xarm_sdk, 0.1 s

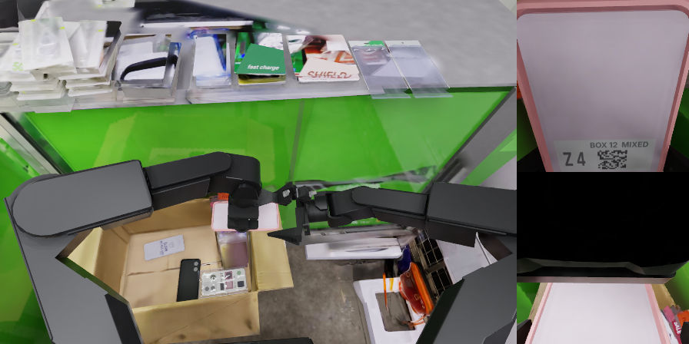R 402 -23 488, 6 97 -25, 100 -6 0, 99. L 401 51 501, 0 6 -100, -100 5 1, 77. Camera 92 50 1140, 56 -6 -83, -6 -100 3
right.set_servo_cartesian([402.4, -23.5, 487.9, 179.3, -75.6, 87.4])
right.set_gripper_position(842)
left.set_servo_cartesian([400.6, 50.7, 501.2, 179.6, 3.4, -92.8])
left.set_gripper_position(656)

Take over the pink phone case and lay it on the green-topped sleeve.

right.set_servo_cartesian([402.3, -23.5, 488.2, 179.6, -75.3, 87.1])
right.set_gripper_position(787)
left.set_servo_cartesian([400.6, 50.7, 500.9, 179.6, 3.4, -92.8])
left.set_gripper_position(597)
